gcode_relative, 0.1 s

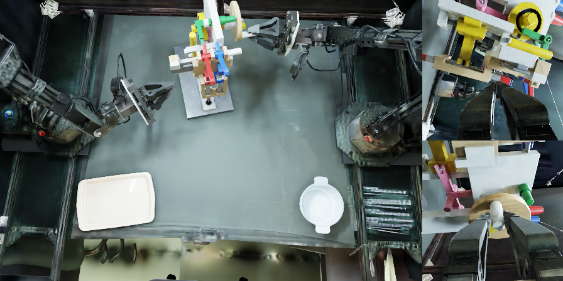R 201 -87 230, -4 100 0, 0 0 100, 15. L 64 119 188, 57 -82 0, 30 21 93, 0. Camera -303 -5 972, 27 2 -96, 4 -100 -1

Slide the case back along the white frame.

T1 G91 G1 X1.1 Y0.4 Z5.0 A0.0 B0.0 C0.0 S0.0
